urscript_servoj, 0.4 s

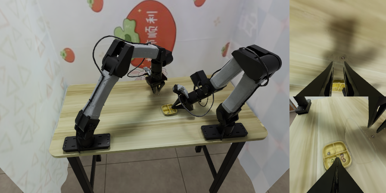R joints 23 78 13 8 -44 -42, 168 -113 27, 10 79 -60, 98 -17 -6, 0. L joints -49 134 111 -66 0 -69, 297 -35 36, 1 -2 -100, 34 -94 2, 26. Camera -529 105 724, 75 -7 -66, -10 -100 0
servoj([0.3998, 1.3548, 0.2334, 0.1345, -0.7628, -0.7304]) # right
rq_move(255) # right
servoj([-0.8621, 2.3301, 1.9322, -1.1523, -0.0052, -1.2124]) # left
rq_move(187) # left

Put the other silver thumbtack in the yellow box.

servoj([0.3982, 1.3592, 0.2259, 0.1306, -0.7375, -0.7350]) # right
servoj([-0.8638, 2.3796, 2.0095, -1.1810, 0.0071, -1.2143]) # left
rq_move(185) # left
